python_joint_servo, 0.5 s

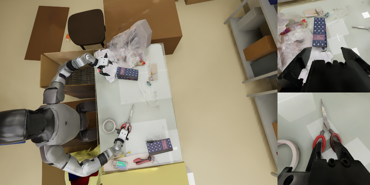R joints -48 -43 67 34 49 5 30, 321 -94 13, 33 63 -70, 86 -51 -4, 30. L joints -4 64 29 -8 -24 66 -51, 263 327 156, 61 -19 -77, -29 -96 1, 81. Camera 428 -10 933, 2 19 -98, 99 -12 0
right.servo_j([-0.841, -0.753, 1.175, 0.597, 0.858, 0.082, 0.522])
right.gripper.move(0.030)
left.servo_j([-0.070, 1.116, 0.507, -0.146, -0.422, 1.151, -0.890])
left.gripper.move(0.081)

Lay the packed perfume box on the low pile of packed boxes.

right.servo_j([-0.847, -0.758, 1.173, 0.588, 0.866, 0.110, 0.505])
right.gripper.move(0.000)
left.servo_j([-0.061, 1.121, 0.518, -0.146, -0.426, 1.154, -0.892])
